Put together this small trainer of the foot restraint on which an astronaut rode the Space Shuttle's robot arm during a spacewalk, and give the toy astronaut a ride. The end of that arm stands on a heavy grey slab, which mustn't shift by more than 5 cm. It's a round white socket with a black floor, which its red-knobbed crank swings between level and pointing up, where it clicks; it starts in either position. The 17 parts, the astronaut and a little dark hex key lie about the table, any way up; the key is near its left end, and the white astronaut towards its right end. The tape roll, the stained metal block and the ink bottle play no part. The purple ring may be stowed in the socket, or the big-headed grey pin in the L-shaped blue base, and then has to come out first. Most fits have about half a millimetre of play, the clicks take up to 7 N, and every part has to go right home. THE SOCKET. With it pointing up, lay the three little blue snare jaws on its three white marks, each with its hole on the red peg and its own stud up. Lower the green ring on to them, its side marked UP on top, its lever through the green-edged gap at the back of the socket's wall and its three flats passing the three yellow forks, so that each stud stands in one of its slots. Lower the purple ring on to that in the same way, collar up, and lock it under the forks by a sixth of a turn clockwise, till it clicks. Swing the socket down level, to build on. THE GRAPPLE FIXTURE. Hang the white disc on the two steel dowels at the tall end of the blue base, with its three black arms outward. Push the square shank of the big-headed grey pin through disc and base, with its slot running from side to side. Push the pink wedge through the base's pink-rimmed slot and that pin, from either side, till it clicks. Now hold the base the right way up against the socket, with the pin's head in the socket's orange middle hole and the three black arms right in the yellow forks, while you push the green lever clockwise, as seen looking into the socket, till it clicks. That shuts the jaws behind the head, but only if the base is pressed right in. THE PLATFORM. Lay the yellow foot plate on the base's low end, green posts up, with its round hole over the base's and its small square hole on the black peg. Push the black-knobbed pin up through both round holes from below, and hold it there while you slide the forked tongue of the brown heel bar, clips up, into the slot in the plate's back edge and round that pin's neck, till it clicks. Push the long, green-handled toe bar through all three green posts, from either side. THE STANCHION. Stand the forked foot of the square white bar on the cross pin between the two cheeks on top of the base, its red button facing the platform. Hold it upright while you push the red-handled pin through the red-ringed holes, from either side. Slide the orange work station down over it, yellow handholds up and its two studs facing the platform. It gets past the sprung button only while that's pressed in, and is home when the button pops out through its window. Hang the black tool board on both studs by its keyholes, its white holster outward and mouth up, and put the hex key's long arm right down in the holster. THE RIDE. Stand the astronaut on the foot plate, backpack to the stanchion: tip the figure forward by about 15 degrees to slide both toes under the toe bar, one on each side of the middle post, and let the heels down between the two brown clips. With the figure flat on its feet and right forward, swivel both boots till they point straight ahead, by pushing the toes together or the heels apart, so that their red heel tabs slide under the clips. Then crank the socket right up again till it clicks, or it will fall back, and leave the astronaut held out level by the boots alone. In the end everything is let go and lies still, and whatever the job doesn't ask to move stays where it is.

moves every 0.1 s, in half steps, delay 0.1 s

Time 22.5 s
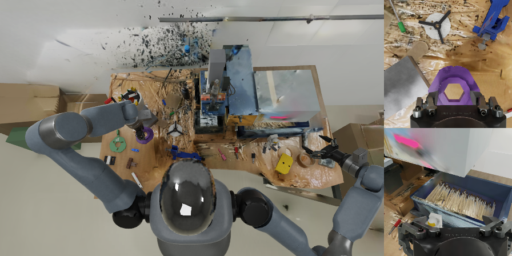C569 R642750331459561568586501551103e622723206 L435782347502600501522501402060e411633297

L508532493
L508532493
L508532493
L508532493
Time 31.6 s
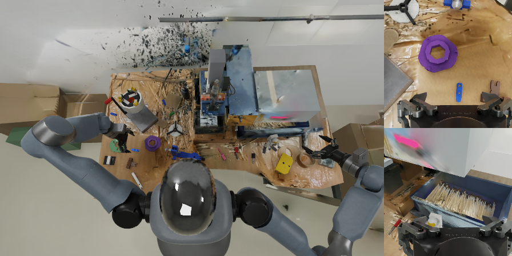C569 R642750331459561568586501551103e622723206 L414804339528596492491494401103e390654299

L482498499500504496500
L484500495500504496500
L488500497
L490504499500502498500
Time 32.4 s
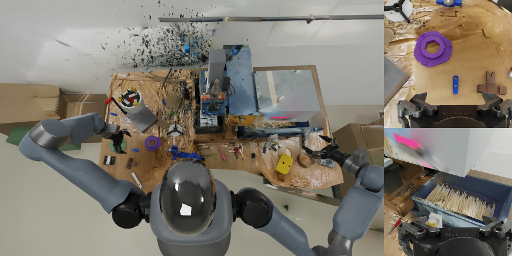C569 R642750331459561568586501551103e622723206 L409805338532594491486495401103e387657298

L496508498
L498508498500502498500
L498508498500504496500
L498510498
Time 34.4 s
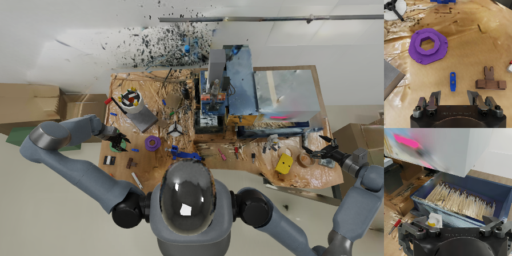C569 R642750331459561568586501551103e622723206 L407809337535593489482495402045e384662298

L500500500500500500490
hold
hold
hold
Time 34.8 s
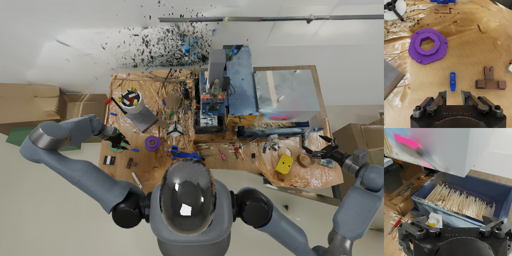C569 R642750331459561568586501551103e622723206 L407809336535593489482495402028e384662297

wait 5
L504508500
L508516497502500498500
L508520493
L507518491502500498500
L508516495e487514491
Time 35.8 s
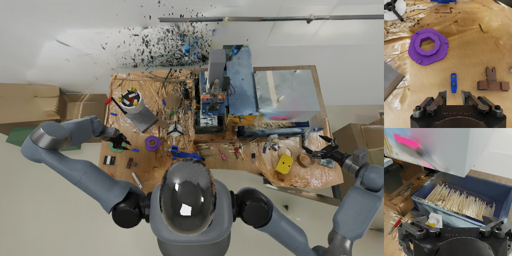C569 R642750331459561568586501551103e622723206 L408811337536593490482497402028e383663298

L506512494500498498500e487514491
L506510494
L504512496
L506512496
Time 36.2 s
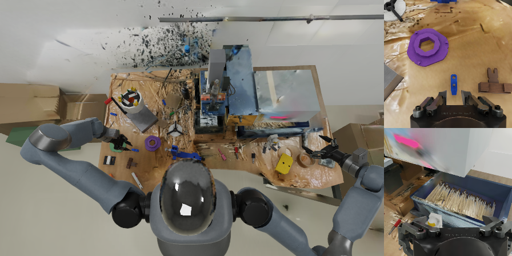C569 R642750331459561568586501551103e622723206 L409813336537592491483498402028e382665297

L504512496
L504512498502500500500
L504512496
L504510494
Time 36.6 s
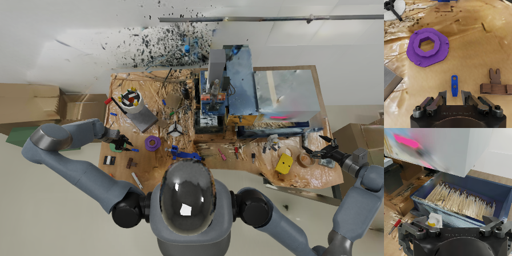C569 R642750331459561568586501551103e622723206 L410815336537592492483499402028e382666298

L504512496
L504512496
L502510496
L502508498
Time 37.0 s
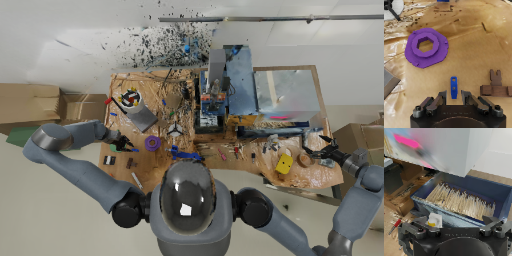C569 R642750331459561568586501551103e622723206 L411817336538592492483499401028e382668298

L502508498
L504510498
L504510496
L502506496
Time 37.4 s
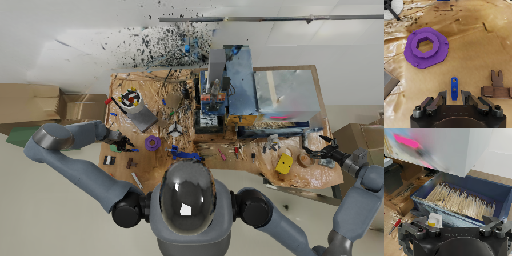C569 R642750331459561568586501551103e622723206 L412818336538592492483499401028e382668299

L500502496
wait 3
L500504498
L500506498
L498506500
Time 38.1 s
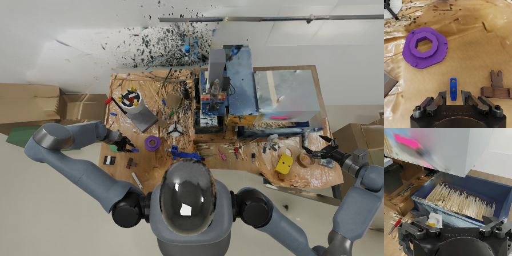C569 R642750331459561568586501551103e622723206 L412819335537592492483498402028e382669299

L498506502
L498506504
L500500500
hold
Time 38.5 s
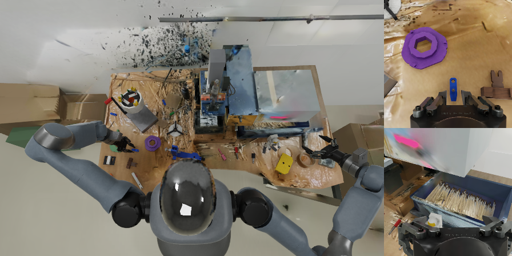C569 R642750331459561568586501551103e622723206 L412819335538592492482498402028e382669300

L500498500
hold
L500498500500500500472
L498498502500500500472
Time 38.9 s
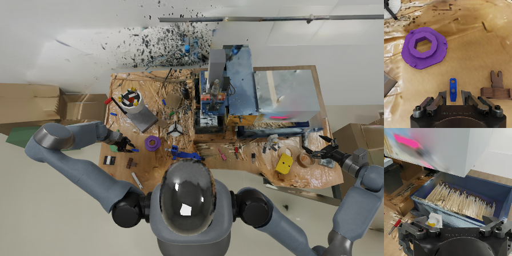C569 R642750331459561568586501551103e622723206 L412819335537592492483498402023e382669299

L498500502500500500482
L498500502500500500487
L500500500500500500487
L500500500500500500487
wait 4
L500456506
L501414512500498500490
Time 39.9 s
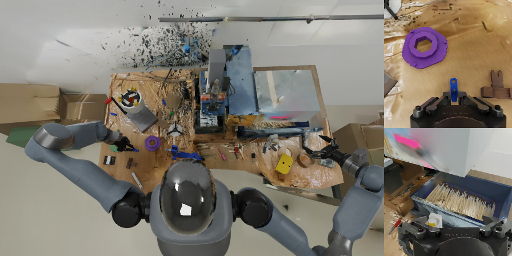C569 R642750331459561568586501551103e622723206 L412817334537592491483497402014e382666297

L505394534502492500490
L505398538502490500490e496450448
L503402544502488500490e496460450
L506402550502486498490
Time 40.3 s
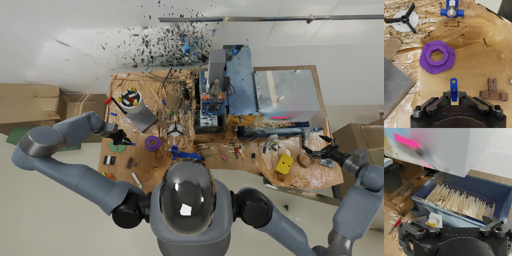C569 R642750331459561568586501551103e622723206 L412798340538592493489497401014e382657290

L504402554502488500490
L500404556502486502490
L501404560502486502490e506474475
L501406562502484502490e504480478
